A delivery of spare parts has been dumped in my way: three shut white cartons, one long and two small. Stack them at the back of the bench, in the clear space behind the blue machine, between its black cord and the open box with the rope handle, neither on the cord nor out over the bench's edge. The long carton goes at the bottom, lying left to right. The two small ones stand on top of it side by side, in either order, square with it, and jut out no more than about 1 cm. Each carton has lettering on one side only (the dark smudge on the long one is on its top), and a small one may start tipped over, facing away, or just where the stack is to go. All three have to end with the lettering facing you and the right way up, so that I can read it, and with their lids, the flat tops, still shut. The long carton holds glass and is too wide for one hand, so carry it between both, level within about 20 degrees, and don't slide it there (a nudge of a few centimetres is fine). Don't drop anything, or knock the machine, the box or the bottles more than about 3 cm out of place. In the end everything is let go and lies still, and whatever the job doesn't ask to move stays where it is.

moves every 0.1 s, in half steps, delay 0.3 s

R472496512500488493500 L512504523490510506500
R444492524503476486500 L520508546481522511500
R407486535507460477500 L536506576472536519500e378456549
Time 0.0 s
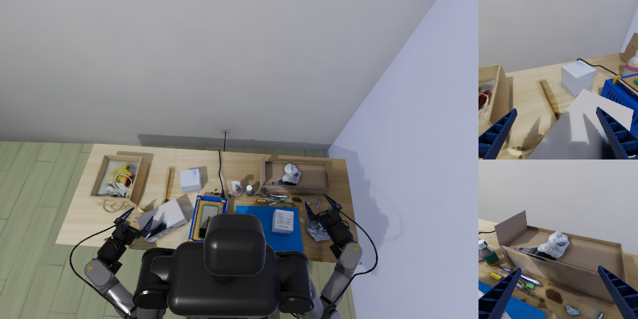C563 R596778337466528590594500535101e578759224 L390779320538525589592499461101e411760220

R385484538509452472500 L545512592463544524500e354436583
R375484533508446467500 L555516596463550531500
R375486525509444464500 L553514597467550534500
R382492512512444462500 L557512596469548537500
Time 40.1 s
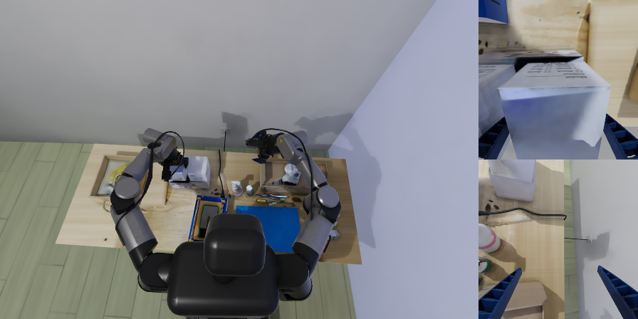C563 R521764397451581531503466594101e576710313 L421783380500600500400500503100e405701316

L498484501
L501472502
L501464502
L501454502
L501450502e505464497
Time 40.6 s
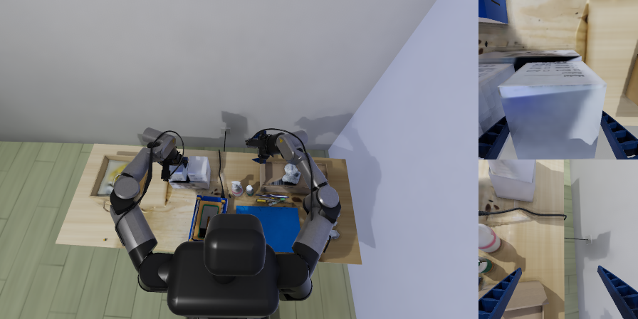C563 R521764397451581531503466594101e576710313 L421780380499600500400499503100e405699316

L504434502e510454497
L499420503
L499424503
L501440502
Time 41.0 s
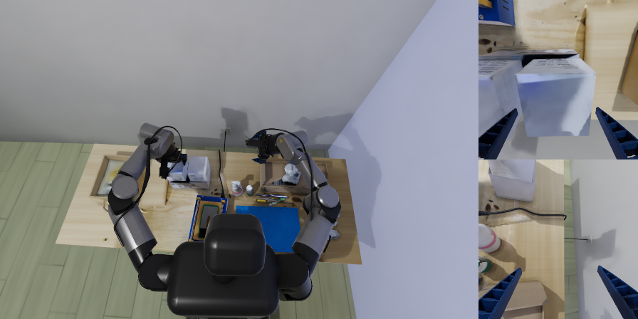C563 R521764397451581531503466594101e576710313 L421770380500600500400500502100e406694315

L503466501
L503488501
hold
hold
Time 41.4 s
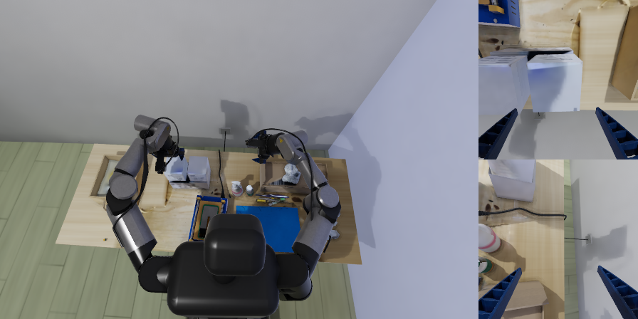C563 R521764397451581531503466594101e576710313 L420758380500600500400500502100e408689315

hold
hold
hold
hold
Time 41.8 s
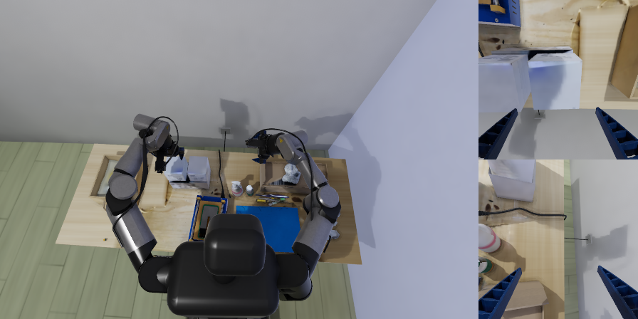C563 R521764397451581531503466594101e576710313 L420758380500600500400500502100e408688315

hold
hold
hold
hold
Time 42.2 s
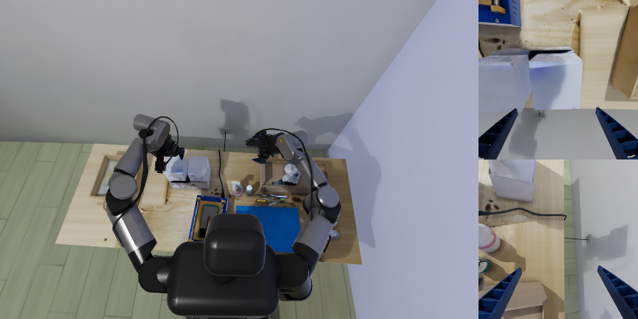C563 R521764397451581531503466594101e576710313 L421758380500600500400500502100e408688315

hold
hold
hold
hold
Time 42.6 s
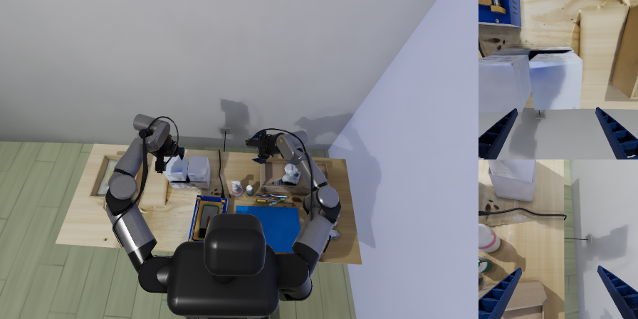C563 R521764397451581531503466594101e576710313 L421758380500600500400500503100e408688315

done
